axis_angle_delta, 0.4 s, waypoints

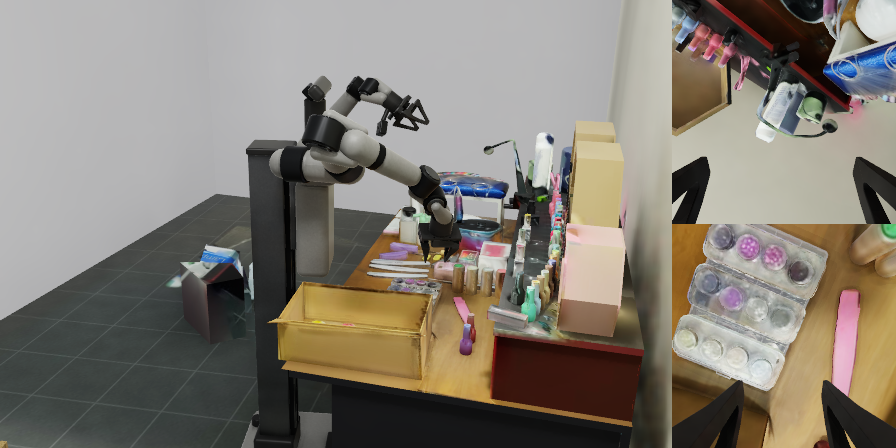R 371 -208 157, -8 29 -95, 98 19 -3, 49. L 322 253 409, 79 2 -61, -33 85 -41, 89. Base. Camera 305 -1975 890, -10 93 -34, 99 11 0

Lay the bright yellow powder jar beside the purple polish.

right position: -12.1 -9.1 1.1; rotation: 0.57 0.05 0.82 11.3; gripper: 5.0
left gripper: 8.9
base: 0.0 0.0 0.0
